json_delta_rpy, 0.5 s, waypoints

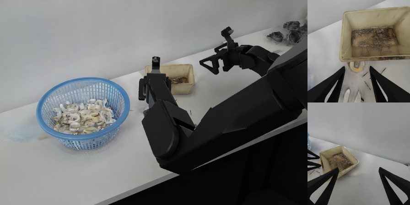R 445 -225 113, 94 1 -35, 1 -100 1, 99. L 532 -15 29, 41 -49 -77, -79 -61 -4, 59. Camera -98 795 839, 48 -61 -64, -79 -62 0

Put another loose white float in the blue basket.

{"left": {"position": {"x": 8.0, "y": -7.6, "z": -16.8}, "rotation": {"roll": 0.5, "pitch": 0.2, "yaw": -0.4}, "grip": 0.61}}
